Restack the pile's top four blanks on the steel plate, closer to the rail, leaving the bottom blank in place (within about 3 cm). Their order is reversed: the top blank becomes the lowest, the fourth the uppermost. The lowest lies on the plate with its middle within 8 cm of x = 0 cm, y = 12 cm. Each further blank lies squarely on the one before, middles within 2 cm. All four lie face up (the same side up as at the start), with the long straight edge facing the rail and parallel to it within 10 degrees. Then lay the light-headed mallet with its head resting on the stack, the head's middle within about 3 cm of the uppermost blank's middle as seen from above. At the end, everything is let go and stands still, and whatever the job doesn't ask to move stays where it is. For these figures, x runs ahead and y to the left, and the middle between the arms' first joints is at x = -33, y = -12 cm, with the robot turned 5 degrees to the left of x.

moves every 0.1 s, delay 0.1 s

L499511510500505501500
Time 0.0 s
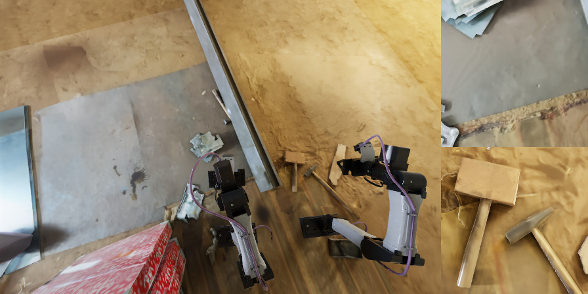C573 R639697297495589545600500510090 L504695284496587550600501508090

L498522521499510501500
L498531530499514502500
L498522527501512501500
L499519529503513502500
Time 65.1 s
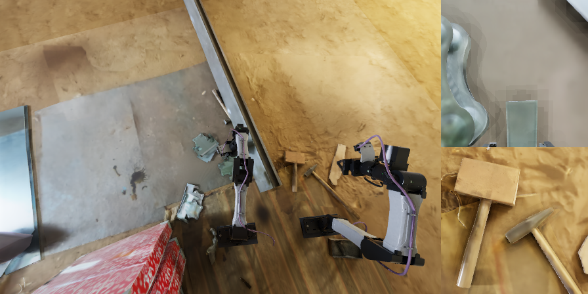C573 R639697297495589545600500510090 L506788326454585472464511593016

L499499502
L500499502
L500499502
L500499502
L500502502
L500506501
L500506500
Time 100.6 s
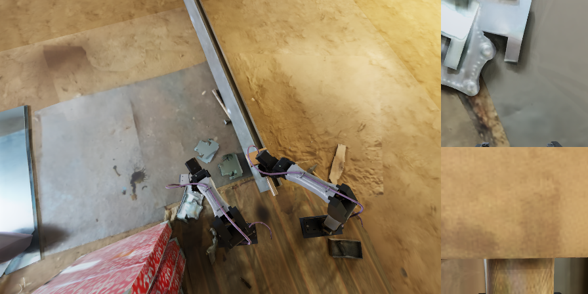C573 R558755300493598519594500533025 L467754278475597500501501600022

R458486503505498501490
R465486502505498502490
R465489500505497502490
R466492500504497501490
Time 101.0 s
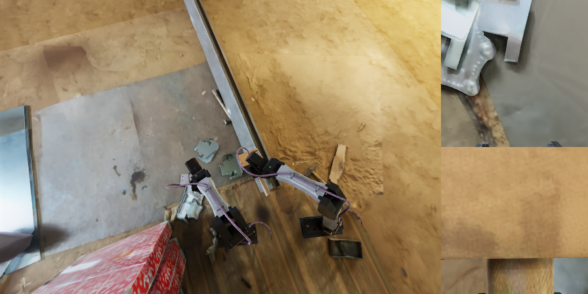C573 R547755299492598519592500539025 L467754278475597500501501600022

R458495501504496501490
R465494502505497502490
R468499500507499505490
R470505500509501508490
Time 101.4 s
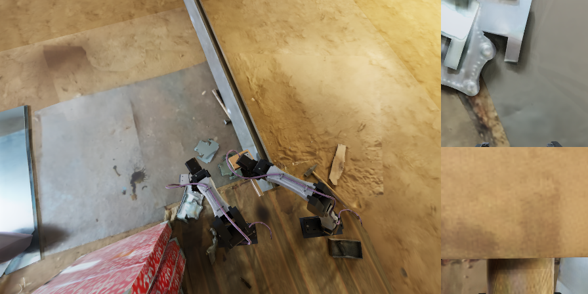C573 R536758297491598519590500544025 L466753278475597500501501600022

R465510504511502512490
R464520505512502514490
R466527505513503515490
R468527508514504516490
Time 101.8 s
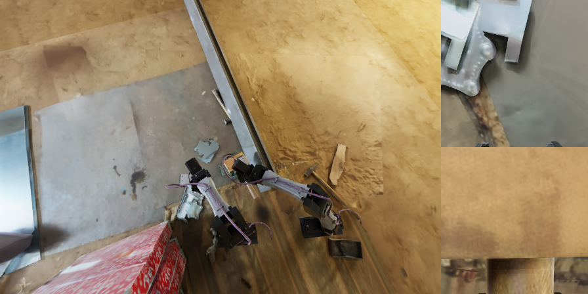C573 R529765294484596522589504546025 L466753278475597499501501600022

R470522512513504515490
R471514515513504515490
R473506516512504514490
R477499515511504512490
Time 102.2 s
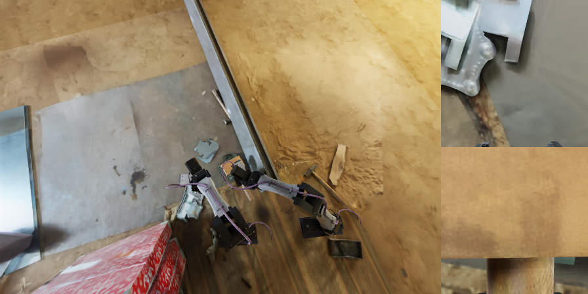C573 R526779293478594526588508546025 L466753278475597499501501600022

R480497513510504510490
R483496511509504508490
R486496510508503507490
R489497510507503506490
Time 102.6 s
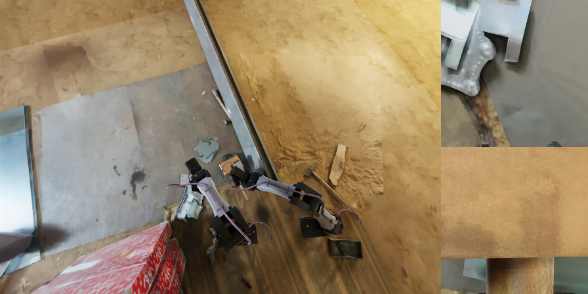C573 R523782294474592529588510546025 L466753278475597499501501600022

R490497509506503506490
R490497509506503505490
R490496509506503505490
R490493509506503505490
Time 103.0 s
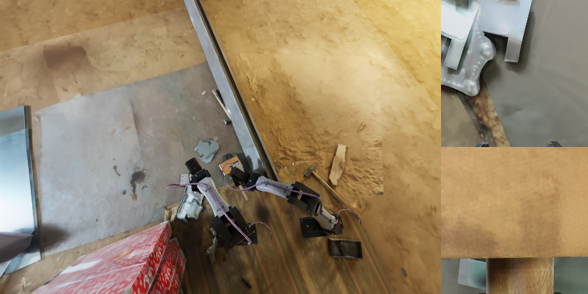C573 R523786294474592529588510546025 L466753278475597499501501600022

R489490509506503506490
R489487510507503506490
R489487510507503506490
R490487509506503505490
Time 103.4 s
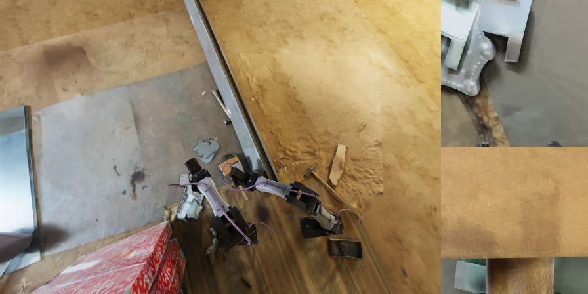C573 R523787294474592529588511546025 L466753278475597499501501600022

R491487509506503505490
R492488508505503505490
R493489506504502504490
R495490504503501503490
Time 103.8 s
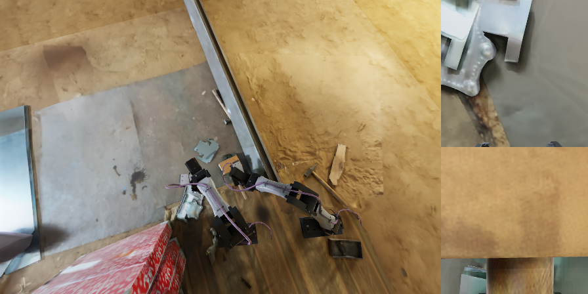C573 R522786296472590533589511545025 L466753278475597499501501600022

R496491502
R497492501
R498493501
R498493501
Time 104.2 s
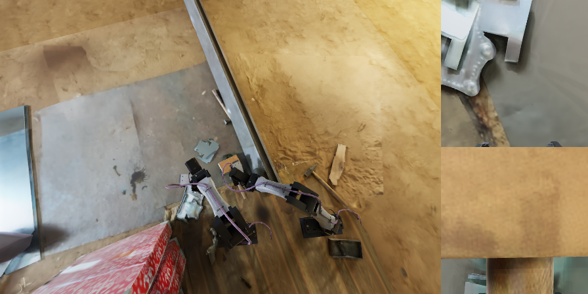C573 R521786296471589535589511544025 L466753278475597499501501600022

R498493501
R498493501
R498493501
R498494501
R499497500
hold
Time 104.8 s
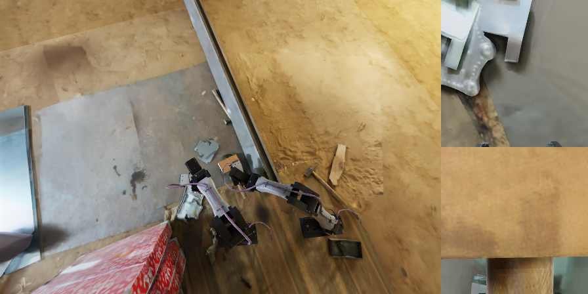C573 R520784297470589535589512544025 L466753278475597499501501600022

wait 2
R501505499
R501509499
R501513499
R500516499
R501516499
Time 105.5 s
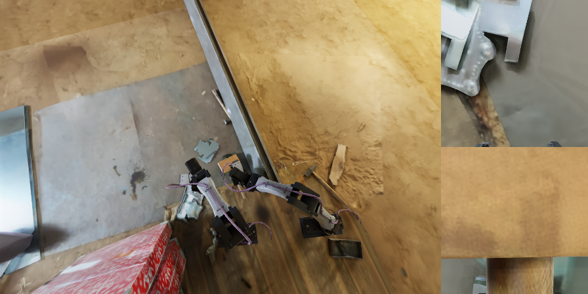C573 R520784297470588535589513544025 L466753278475597499501501600022

R501519499
R502523498
R503524498
R504527497498500497490
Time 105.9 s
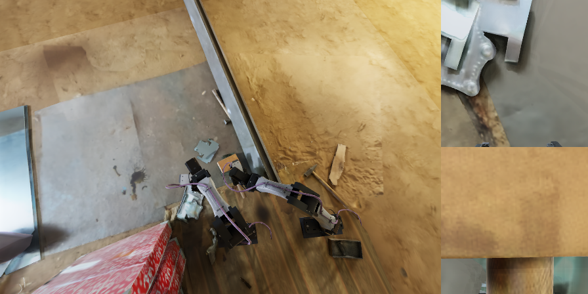C573 R519783297468587536588514545025 L466753278475597499501501600022

R505529497498500497490
R506529496498500496490
R506529496498500496490
R506528496498500496490
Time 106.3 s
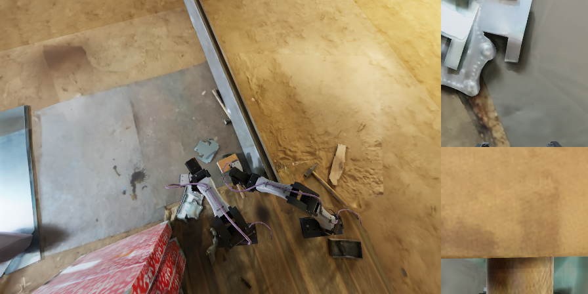C573 R519784298467587537588514545025 L466753278475597499501501600022

R506527496498500496490
R506526496498500496490
R506526496498500496490
R506524497498500496525
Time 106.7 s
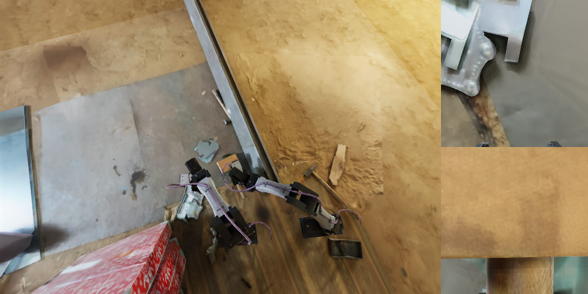C573 R519786297468588536588514545025 L466753278475597499501501600022

R505515498499500498525
R501504500500500500522
R503504497
R507506495497500497500
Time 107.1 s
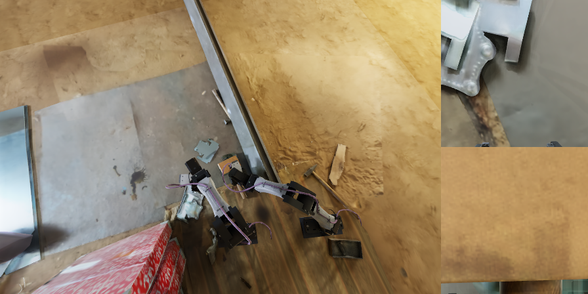C573 R518789298468587538588514545049 L466753278475597499501501600022

R508507495497500496500
R507507495497500496500
R507506495497500497500
R505505496498500498500
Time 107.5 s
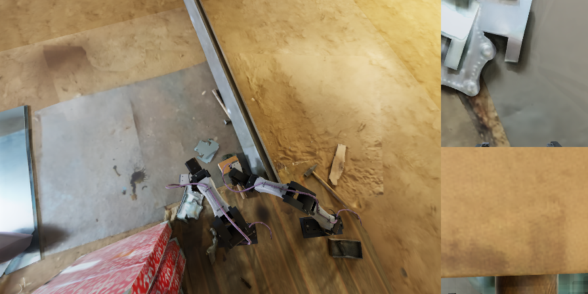C573 R519789298469588537589513544049 L466753278475597499501501600022

R502503497
R502503498
R501503498
R500502499
